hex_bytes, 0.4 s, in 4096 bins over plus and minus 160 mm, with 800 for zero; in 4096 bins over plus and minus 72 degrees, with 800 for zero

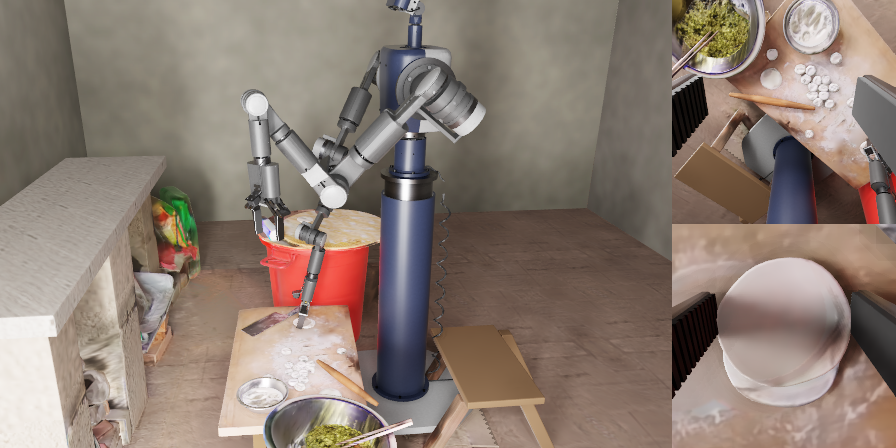R -130 1078 1905, -24 97 1, 3 0 100, 68. L -170 549 1411, 6 100 -2, -73 5 68, 74. Camera 1084, 0 34 94, 100 0 0

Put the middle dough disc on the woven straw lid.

7F57FD7EC7FF8007FE24B80080080080080080003D
